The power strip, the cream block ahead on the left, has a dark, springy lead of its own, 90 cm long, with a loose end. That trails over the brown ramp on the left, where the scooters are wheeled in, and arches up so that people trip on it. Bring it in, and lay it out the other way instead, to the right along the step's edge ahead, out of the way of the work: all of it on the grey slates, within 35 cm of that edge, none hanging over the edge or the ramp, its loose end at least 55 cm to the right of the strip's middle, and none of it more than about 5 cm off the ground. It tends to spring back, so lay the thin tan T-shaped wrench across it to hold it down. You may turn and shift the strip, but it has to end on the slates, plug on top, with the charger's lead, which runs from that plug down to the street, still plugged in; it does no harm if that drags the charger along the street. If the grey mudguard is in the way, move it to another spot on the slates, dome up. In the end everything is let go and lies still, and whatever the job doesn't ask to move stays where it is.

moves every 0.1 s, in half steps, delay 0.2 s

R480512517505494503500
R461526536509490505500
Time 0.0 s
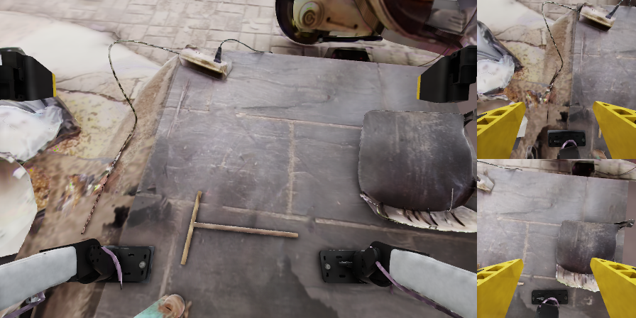C567 R585565306501589545600498501095 L407565307503588547600497498095

R446532553515486505500
R439524563521486506500
R441516569528486507500
R439510572529486508500
R438510574530486511500
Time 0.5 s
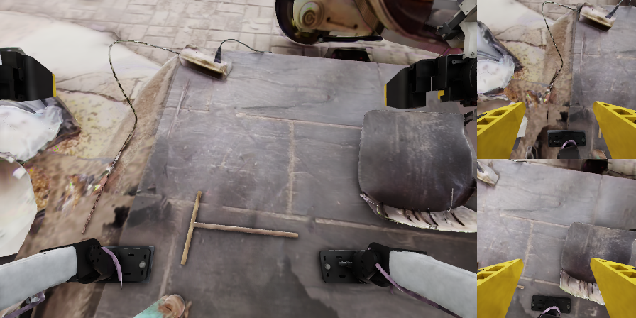C567 R576575313495589545599500510095 L407565307503588547600497498095

R435508575532486512500
R434512577529486513500
R432514577529484513500
R433514580529484514500
R431518579527484514500
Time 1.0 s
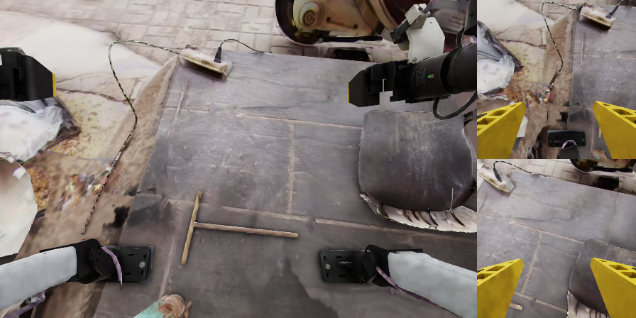C567 R563583324486583555598502521095 L407565307503588547600497498095

R431518579527484514500
R427516577527482514500
R428516576527482514500
R428514576529482514500
R426514575529482514500
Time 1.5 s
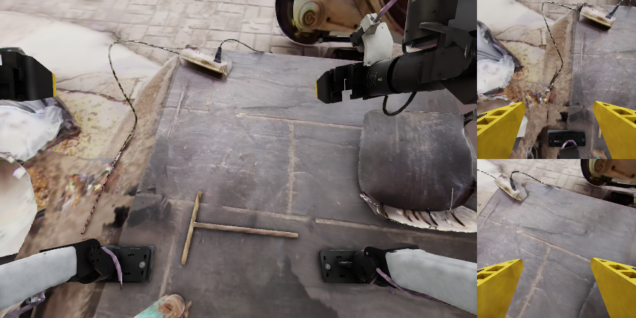C567 R552591336477577560595504531095 L407565307503588547600497498095

R426512575529482514500
R424512576529480514500
R425512574527480514500
R425512572527480514500
R425512569527480514500
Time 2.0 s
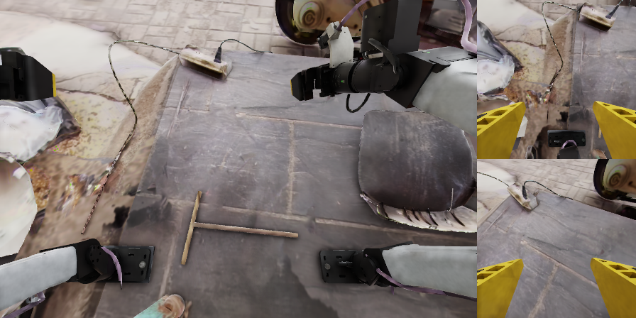C567 R540599348467569564591506541095 L407565307503588547600497498095

R422510570529478514500
R422506570529478514500
R421502572531478514500
R420494574533478514500
R418486577536476514500
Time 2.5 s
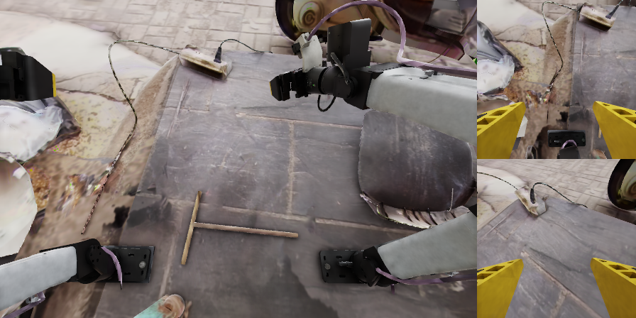C567 R530609356458564564587507549095 L407565307503588547600497498095

R418484577536476514500
R419488576534476513500
R419492571533476514500
R418496568531476514500
R419498567531476514500
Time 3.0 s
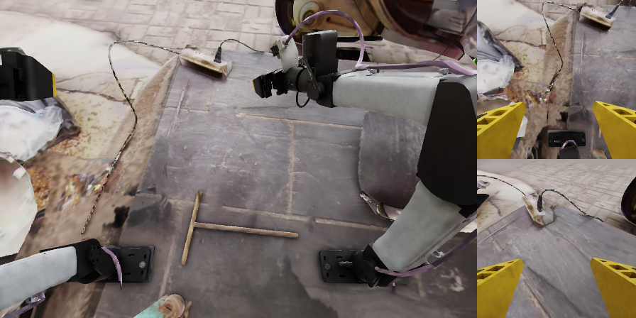C567 R516616370447553566580505560095 L407565307503588547600497498095

R418498564531476514500
R419498562531476514500
R438488543526480511500
R442488536521482511500
R445486533521482511500
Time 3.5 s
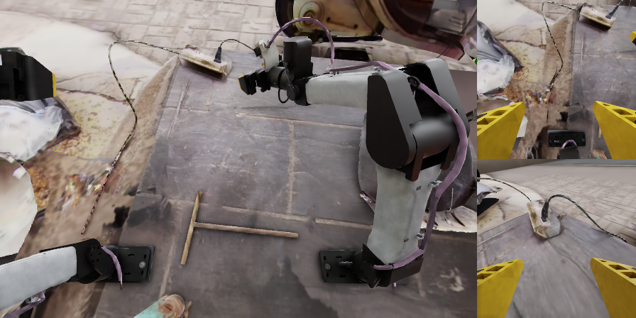C567 R506622380439544565574503567095 L407565307503588547600497498095

R443488536521482511500
R454494524516484508500
R461498516512486506500
R462492517514486507500
R461490519514488507500
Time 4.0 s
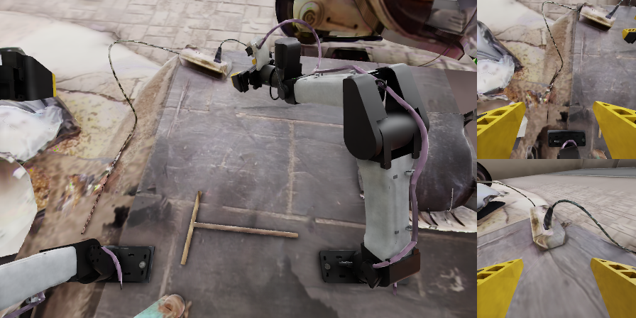C567 R500624385433539564570502572095 L407565307503588547600497498095

R463494515514488507500
R465496511512488506500
R465494511511488505500
R467492512512488506500
R468492511511490505500
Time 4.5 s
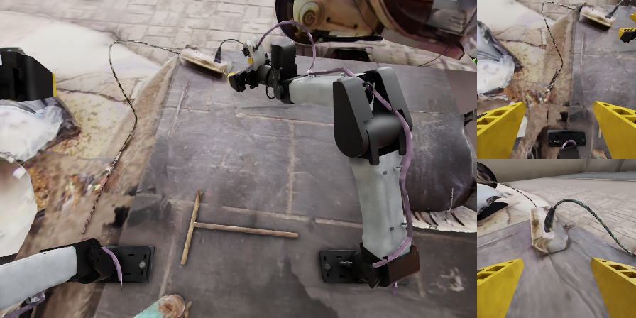C567 R496626388430535562567501574095 L407565307503588547600497498095

R473494504509490505500
R475492501509492505500
R478490500509492505500
R479490501509494505500
R481490502509494505500
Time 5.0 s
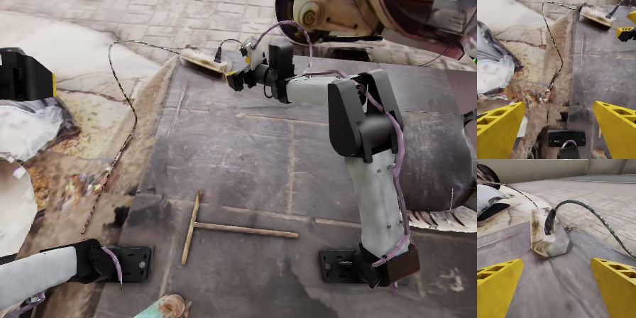C567 R495626389429534562566501575095 L407565307503588547600497498095

R481490502509494505500
R484490501507494504500
R488492501505496503500
R495492502
R499494502
hold
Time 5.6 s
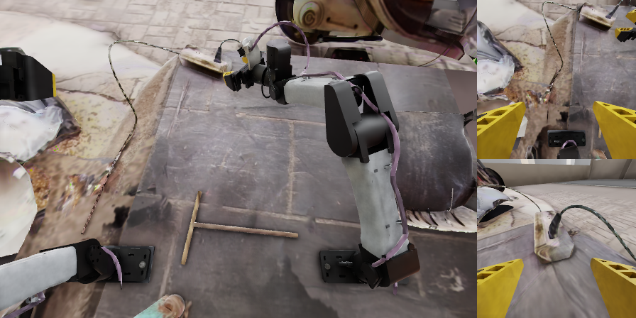C567 R492625389427531561564500577095 L407565307503588547600497498095

hold
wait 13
R487512509
R471520517
R458530521
R454538519
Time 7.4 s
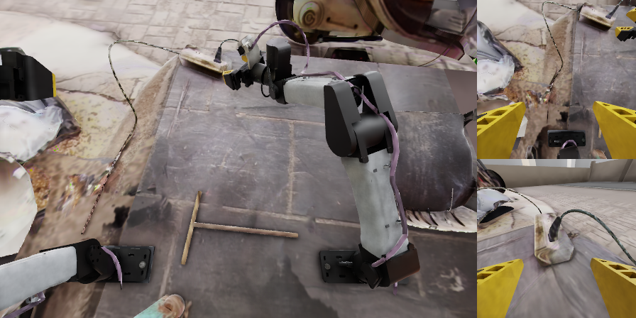C567 R490625391426528561563498577095 L407565307503588547600497498095

R468532511493502496500
R478526513492504498500
R485520517494504499500
R485516521
R489520512494504499500
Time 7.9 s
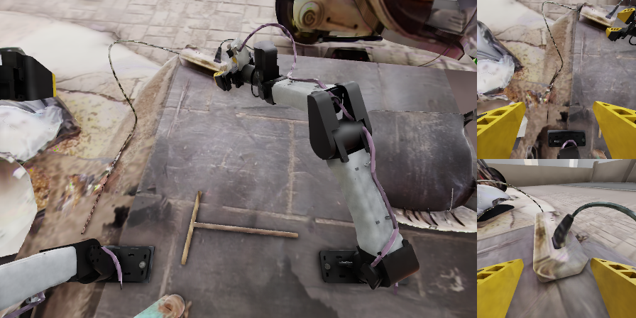C567 R483629394425529560562498578095 L407565307503588547600497498095

R489524508492504498500
R487520507494504499500
R487516509496504500500
R487516509494504499500
R488518510494504499500
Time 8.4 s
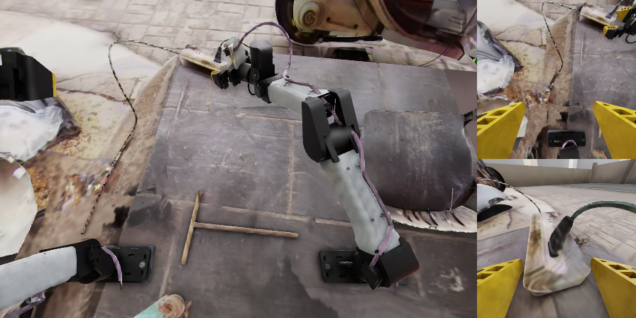C567 R481630397426529560563497578095 L407565307503588547600497498095

R491516509494504499500
R496516504494504499461
R500516500491504500461
R500514500493504501475
R500514500493502501475
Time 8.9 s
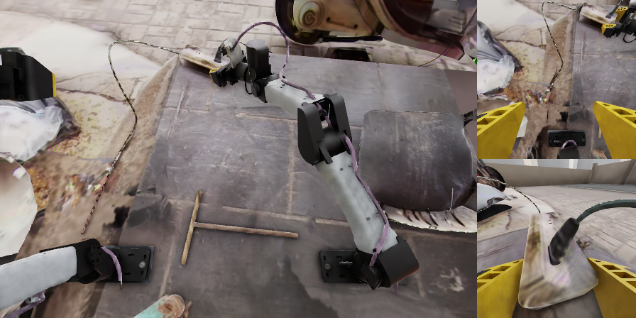C567 R479631398426529560562497578082 L407565307503588547600497498094

R500512500493504501475
R501514498494502499490
R501512498494502499490
R501512498494502499490
R501512498494502499490
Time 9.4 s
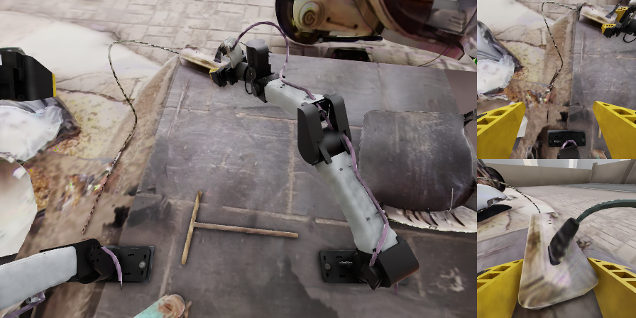C567 R479631398426529560562498578082 L407565307503588547600497498094

R501512498
R501512498
R501512498
R501512498
R501512498
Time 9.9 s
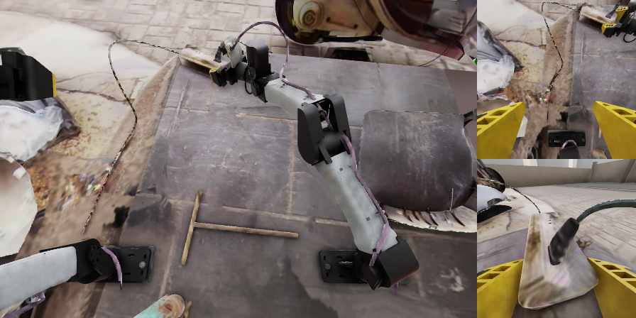C567 R479631398426529560563499578082 L407565307503588547600497498094

R501512498
R501512498
R501512498
R501512498
R501512498
R506502479498508499490
R512492459498514499490
R515484440496518500490
R514476433496518500490
R502476429498522504490
R493474425500526504490
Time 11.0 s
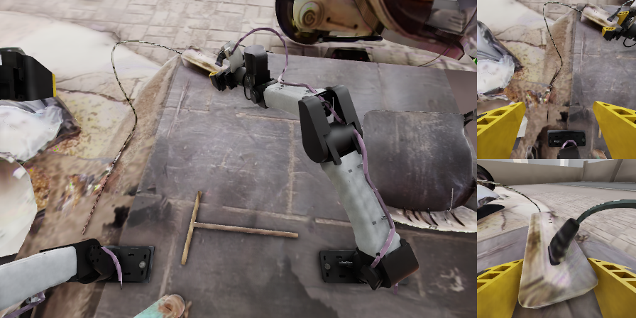C567 R481631391434532568571498570082 L407565307503588547600497498094

R482472419503530504490
R476472414503532504490
R471472411504532506490
R469470410504530504490
R467470410504530504490
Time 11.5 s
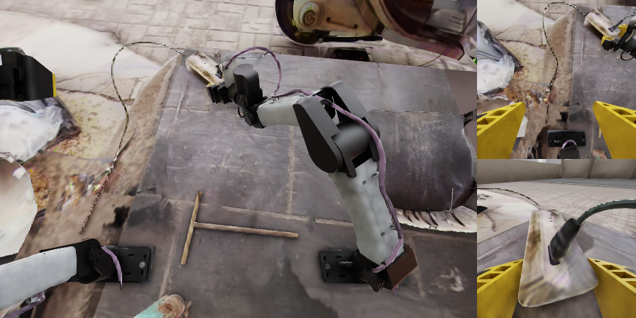C567 R480631376455533583587497548081 L407565307503588547600497498094

R466468407504528504490
R463468405504528504490
R459468403504526504490
R449468400504526504490
R444468398504522504490
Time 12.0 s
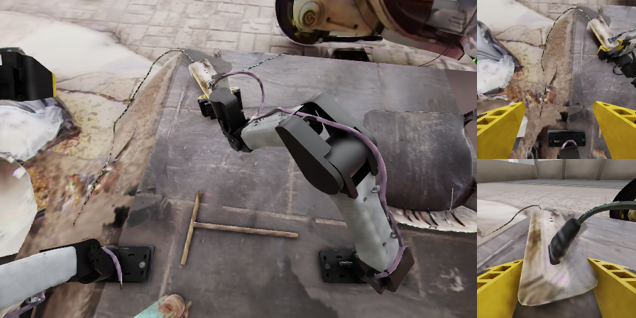C567 R479631363477532592597496526081 L407565307503588547600497498094

R439468395503522504490
R434468395503520504490
R428468394501518503490
R425468395503518504490
R426468402504518504490
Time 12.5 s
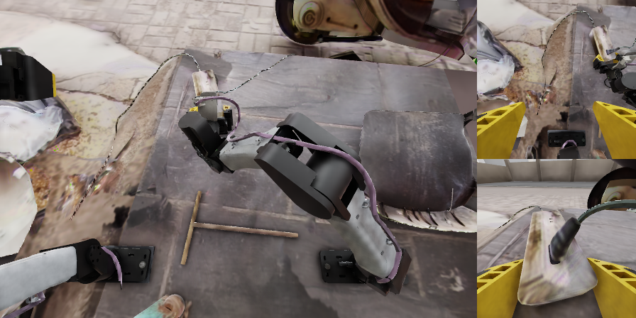C567 R474631348500531595600496502081 L407565307503588547600497498094

R432470412504516504490
R447470428504512506490
R458472441504514506490
R467476450504518506490
R484480470504522504490
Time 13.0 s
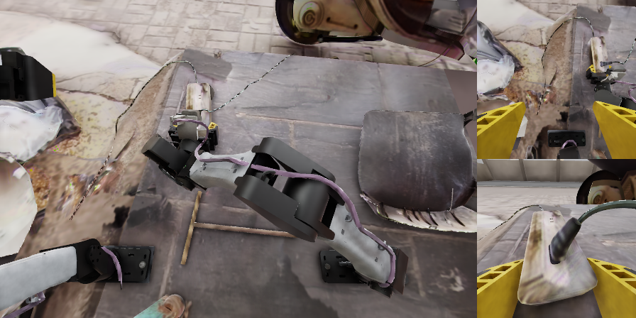C567 R467631334513531594599495488080 L407565307503588547600497498094

R497484479504520502490
R509488482504518497490
R512490481503512495490
R514492485504510493490
R517494488504512493490
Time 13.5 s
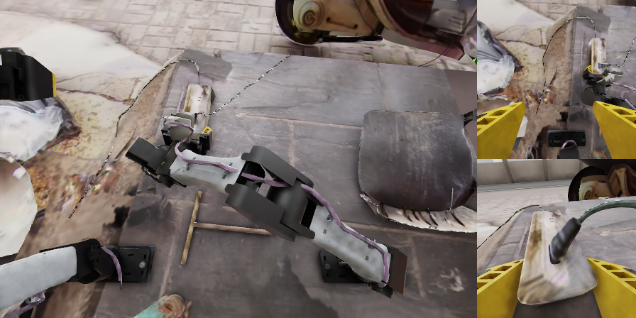C567 R465631334523532592597501475080 L407565307503588547600497498094

R516496495504512493490
R517500497502514492490
R517500497501512494490
R517500497502508492490
R516500495501504494490
